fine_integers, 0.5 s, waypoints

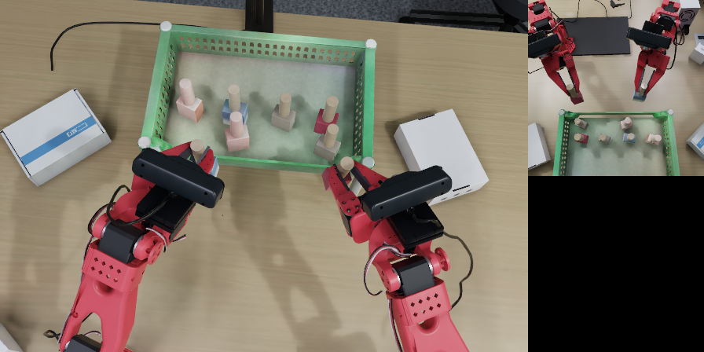R 248 -77 234, 83 36 -43, 43 -90 8, 15. L 254 80 244, 81 -33 -50, 41 91 8, 13. Camera 4 7 831, 36 1 -93, 6 -100 2
24812,-7722,23394,-24497,-6233,-15673,1514,25422,8047,24441,4886,20372,-1800,1323

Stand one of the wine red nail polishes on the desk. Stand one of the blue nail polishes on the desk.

17022,-16327,13826,-27197,-3167,-14896,0,17668,3986,14211,7957,20023,-3346,0
